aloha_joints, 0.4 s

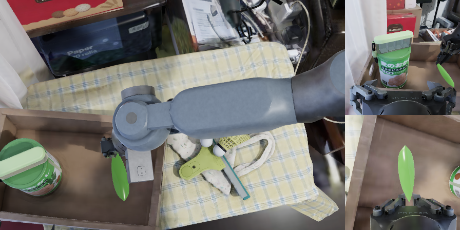R joints 24 81 -78 87 -13 4 -55, 424 141 52, 9 24 -97, 5 97 25, 15. L joints 108 -80 -73 -135 -14 34 44, 304 328 143, 79 -22 -58, -27 -96 1, 103. Camera 172 68 1098, 29 -6 -96, -22 -98 0
[1.893, -1.389, -1.271, -2.361, -0.252, 0.600, 0.761, 1.00, 0.414, 1.408, -1.353, 1.524, -0.223, 0.074, -0.964, 0.14]

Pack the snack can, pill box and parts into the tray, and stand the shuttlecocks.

[1.893, -1.389, -1.271, -2.361, -0.252, 0.600, 0.761, 1.00, 0.349, 1.419, -1.349, 1.491, -0.283, 0.074, -0.957, 0.28]
